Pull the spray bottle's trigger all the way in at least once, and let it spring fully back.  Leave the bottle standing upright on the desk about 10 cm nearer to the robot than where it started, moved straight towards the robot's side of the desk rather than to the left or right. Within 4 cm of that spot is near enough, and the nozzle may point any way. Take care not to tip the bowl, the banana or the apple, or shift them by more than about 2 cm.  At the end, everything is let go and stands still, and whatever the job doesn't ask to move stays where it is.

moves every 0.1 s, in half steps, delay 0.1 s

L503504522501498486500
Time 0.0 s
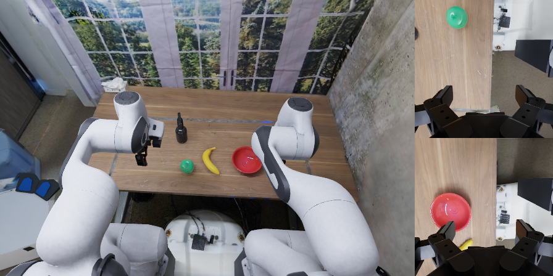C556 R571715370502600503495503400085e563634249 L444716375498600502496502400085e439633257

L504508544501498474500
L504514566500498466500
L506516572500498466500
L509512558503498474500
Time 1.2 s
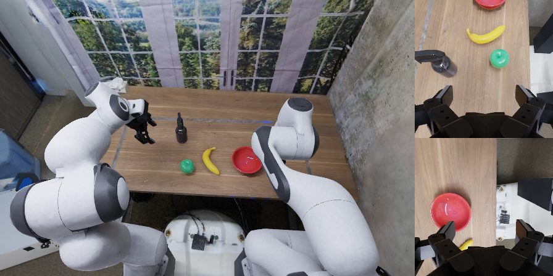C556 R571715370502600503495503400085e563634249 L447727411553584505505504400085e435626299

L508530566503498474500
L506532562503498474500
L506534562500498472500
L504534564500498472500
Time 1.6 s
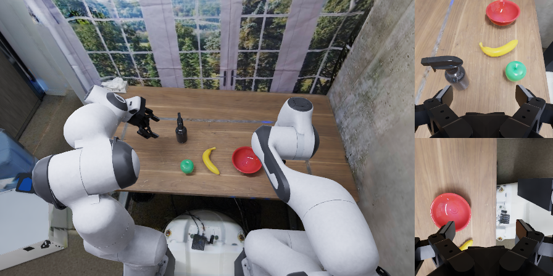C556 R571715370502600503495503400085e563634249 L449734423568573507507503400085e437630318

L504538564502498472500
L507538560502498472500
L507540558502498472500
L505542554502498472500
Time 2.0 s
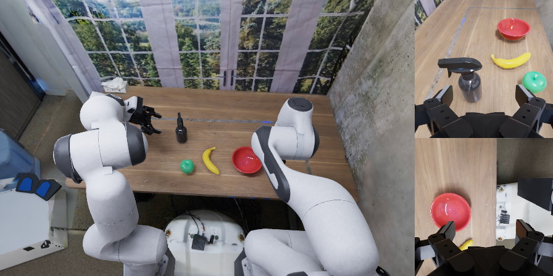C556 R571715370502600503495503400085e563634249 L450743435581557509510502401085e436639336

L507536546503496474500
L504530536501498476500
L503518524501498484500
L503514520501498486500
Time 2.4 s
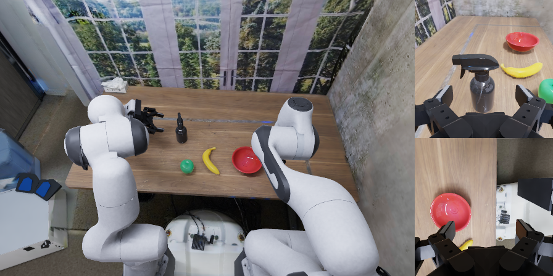C556 R571715370502600503495503400085e563634249 L451749442589543511512501401085e433649348

L503516516501498484500
L503518514501500484500
L499520514501500486500
L503510512501498490500
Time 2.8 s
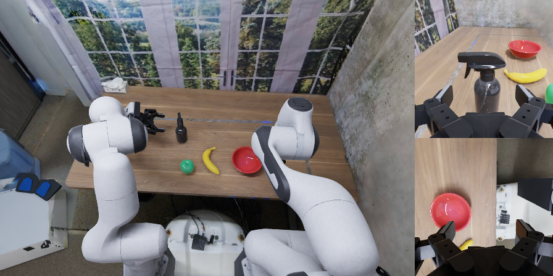C556 R571715370502600503495503400085e563634249 L452753445593534512513500401085e431654353

L502504506502498492500
L502508504501498490500
L502510504501500486500
L502514506501500486500
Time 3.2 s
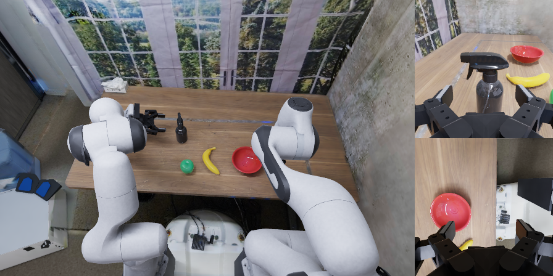C556 R571715370502600503495503400085e563634249 L453754445595527514514500401085e429657355

L500510506502500492500
L500500504
L500496502
hold
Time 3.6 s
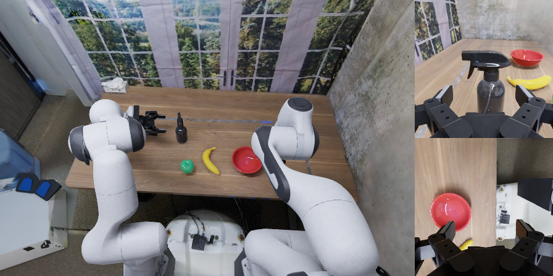C556 R571715370502600503495503400085e563634249 L453755446596524514514500401085e428660357

hold
hold
L516506503
L532512506
L549520509
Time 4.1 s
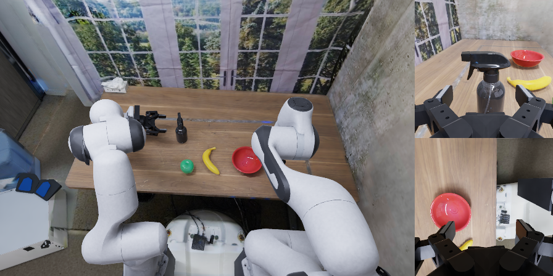C556 R571715370502600503495503400085e563634249 L456756446596523514514500401085e429660357

L551522509
L550516507
L548508507500502500500
L530504506
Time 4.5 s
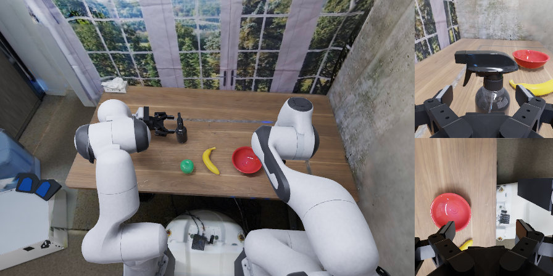C556 R571715370502600503495503400085e563634249 L466759448596523513513500401085e432661358

L522500507
L520500505
L520500503
L514502503
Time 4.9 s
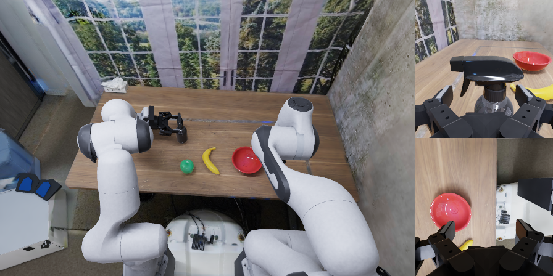C556 R571715370502600503495503400085e563634249 L471759449596524512513500401085e433661358

L508498502
L506498502
L506498502
L502500500500498502460
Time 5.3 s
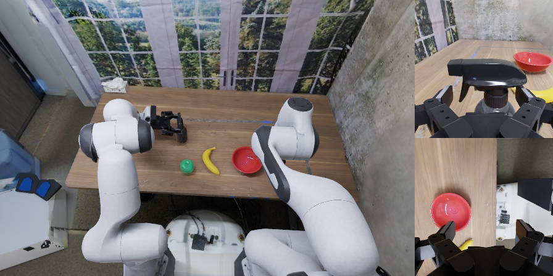C556 R571715370502600503495503400085e563634249 L472759449596524512513500401085e434661358

L498500500500498502460
L498498500500500500460
L498498500500500500460
L496502500500500500460
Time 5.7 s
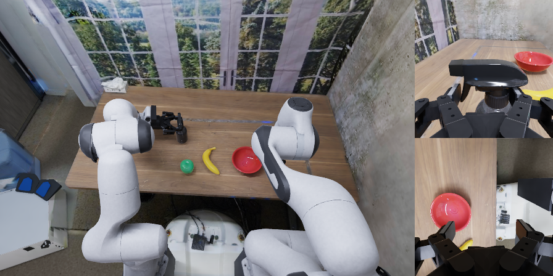C556 R571715370502600503495503400085e563634249 L472759449596524513513500401054e434660358

L496502500500500500460
L498496500500500500460
L498490500500500500460
L498480500500500500460
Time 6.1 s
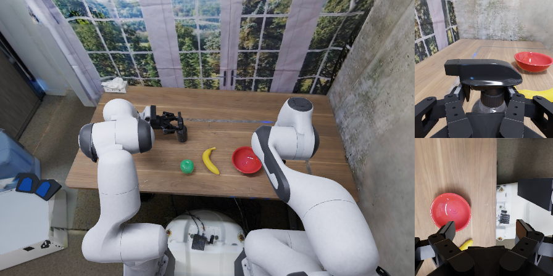C556 R571715370502600503495503400085e563634249 L472758449596524513513500401051e434660357

L498474498
L498484496
L500496496
hold
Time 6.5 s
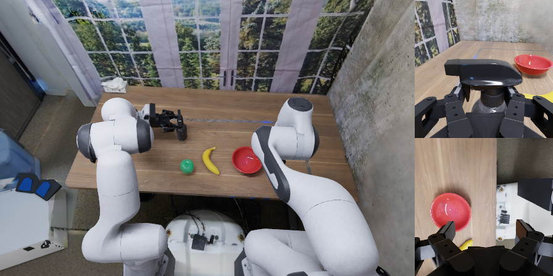C556 R571715370502600503495503400085e563634249 L472755449596524513514500401051e434658356

hold
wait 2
L499498482
L498496464
L497492440
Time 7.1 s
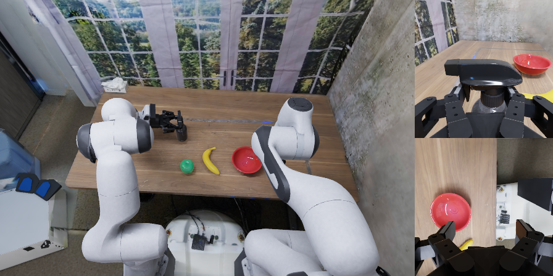C556 R571715370502600503495503400085e563634249 L472755446596524513513499401051e434656355

L496492428
L498496428
L498502438
L498502456
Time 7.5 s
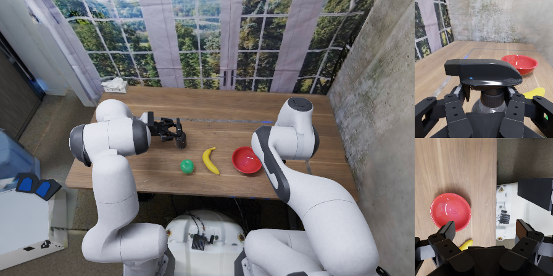C556 R571715370502600503495503400085e563634249 L472755432596524513513499401051e434650349

L498504466
L498506470
L498508472
L499506478
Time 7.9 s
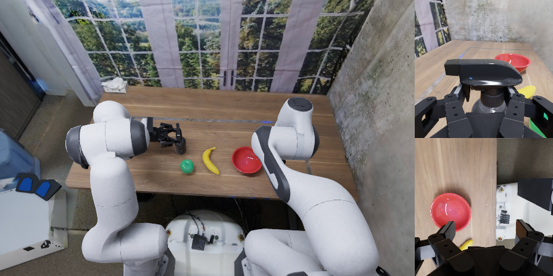C556 R571715370502600503495503400085e563634249 L471756426596524513513499401051e434648347

L497502486
L499504490
L498508492
L498512492
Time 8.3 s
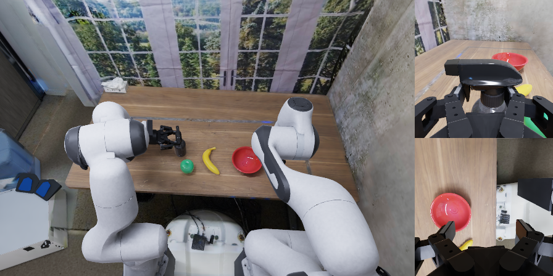C556 R571715370502600503495503400085e563634249 L471757424596524513513500401051e434647346

L498512496
L500514498
L500508500
L500504502
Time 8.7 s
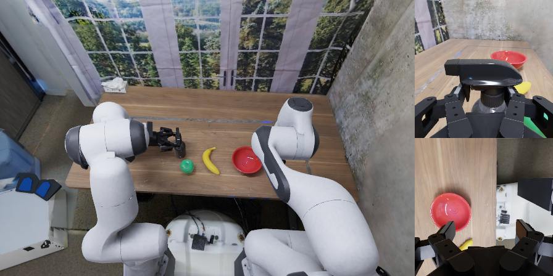C556 R571715370502600503495503400085e563634249 L471759423596524513513500401051e434648347

L500504502
L500504502
L500504500
L500504500
L500504500
L500504500
L500504500
L500504500
L500504500
L500504500
L500504500
L500506504500500502514
L498508508500500502507
L498510508500500502522
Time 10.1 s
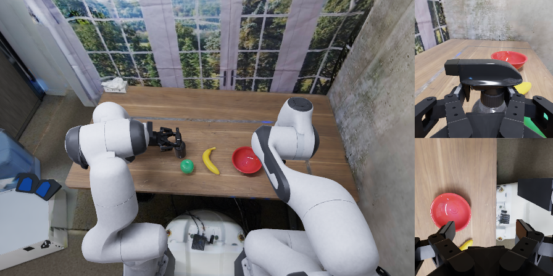C556 R571715370502600503495503400085e563634249 L471760424596525513514500401057e434648348

L500506506500500498516
L498500502500500498524
L498498500500500500515
L488492499500500500512
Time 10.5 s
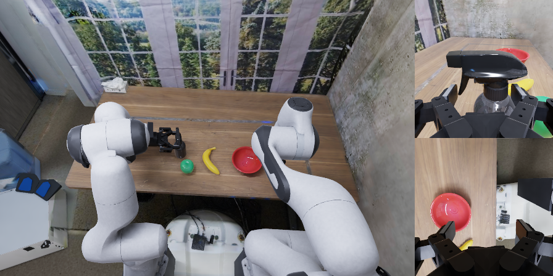C556 R571715370502600503495503400085e563634249 L471762424596524513514500401079e433649349

L476492497500500500506
L456490493
L443488489
L441476489
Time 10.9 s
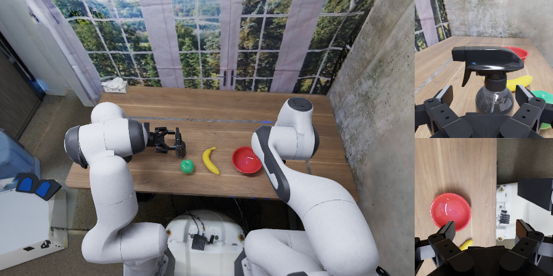C556 R571715370502600503495503400085e563634249 L463761424596525514514500401085e431649348

L447464491
L462442494
L472430494
L488452495
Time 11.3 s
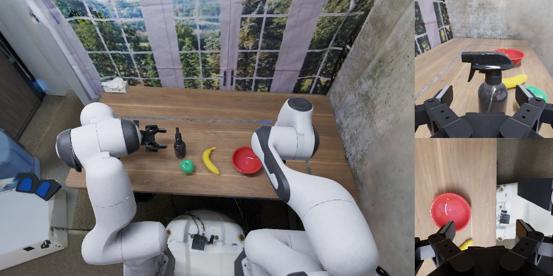C556 R571715370502600503495503400085e563634249 L455752423596525514514500401085e428647345

L498482492
L504502494
hold
L500492500
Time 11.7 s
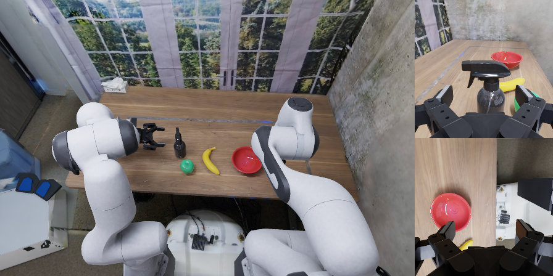C556 R571715370502600503495503400085e563634249 L454751422596525513514500401085e428645343

L500492500
L500494500
hold
hold
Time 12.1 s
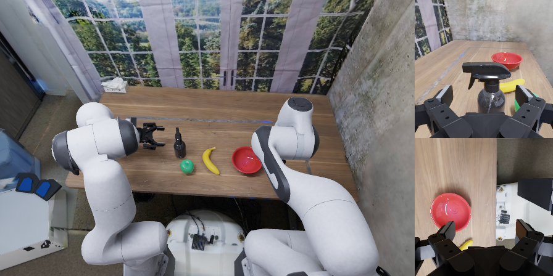C556 R571715370502600503495503400085e563634249 L454750422596524513514500401085e428645343

hold
hold
hold
hold
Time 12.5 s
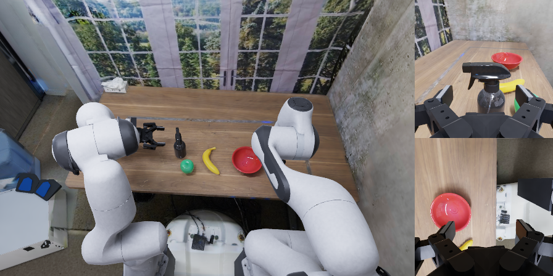C556 R571715370502600503495503400085e563634249 L454750422596524513514500401085e428645343

hold
hold
hold
hold
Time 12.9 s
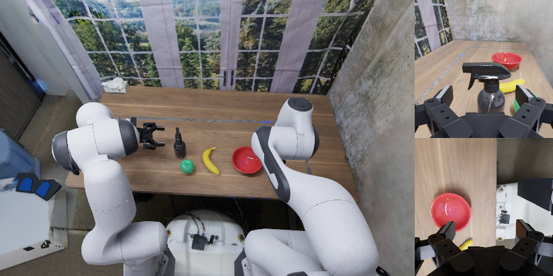C556 R571715370502600503495503400085e563634249 L454750422596524513514500401085e428645343

hold
hold
hold
hold
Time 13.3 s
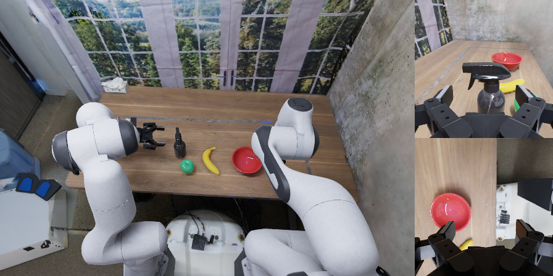C556 R571715370502600503495503400085e563634249 L454750422596524513514500401085e428645343

done
